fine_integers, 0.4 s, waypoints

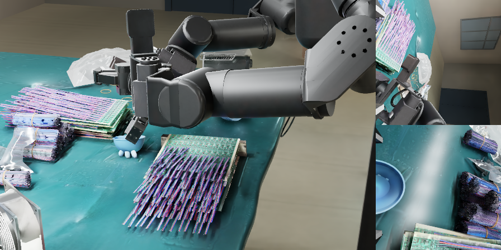R 382 141 22, 38 46 -80, 43 -86 -29, 107. L 330 222 226, 57 -81 -15, -82 -57 0, 107. Camera -139 1218 561, 30 -87 -38, -94 -33 0
38177,14076,2249,-26047,-4924,-6817,10660,33004,22228,22639,17788,-9270,15361,10660

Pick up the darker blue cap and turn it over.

38301,14394,2025,-26057,-4989,-6833,10660,33014,22238,22631,17780,-9281,15362,10660
